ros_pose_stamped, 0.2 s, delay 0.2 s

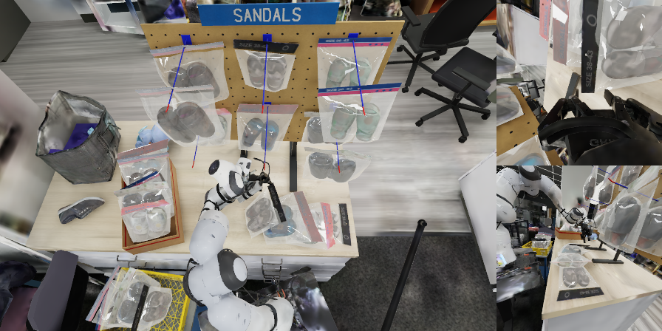R 597 -220 136, -12 -61 -78, 3 78 -62, 62. Camera 10 -1 1447, 48 -12 -87, -35 -94 -6
pose: {position: {x: 0.5973, y: -0.2203, z: 0.1365}, orientation: {x: -0.032, y: -0.943, z: 0.327, w: 0.052}}
gripper: {position: 0.0624}

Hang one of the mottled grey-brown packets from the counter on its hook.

pose: {position: {x: 0.5930, y: -0.2450, z: 0.1093}, orientation: {x: -0.029, y: -0.937, z: 0.346, w: 0.043}}
gripper: {position: 0.0631}
